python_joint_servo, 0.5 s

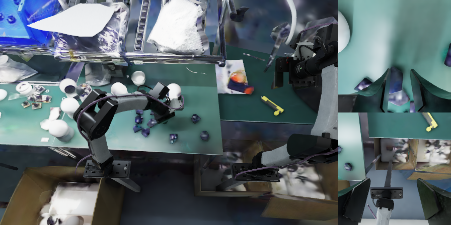R joints -12 84 110 -88 -6 -11, 265 -391 325, 47 0 -88, 0 -100 0, 87. L joints -39 104 60 -22 19 34, 265 81 26, 9 -49 -87, -98 -22 3, 36. Camera -172 37 886, 48 2 -87, 3 -100 -1
right.servo_j([-0.214, 1.470, 1.919, -1.541, -0.100, -0.190])
right.gripper.move(0.087)
left.servo_j([-0.683, 1.822, 1.044, -0.386, 0.332, 0.590])
left.gripper.move(0.036)

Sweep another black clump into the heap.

left.servo_j([-0.948, 1.778, 1.155, -0.575, 0.299, 0.607])
left.gripper.move(0.026)
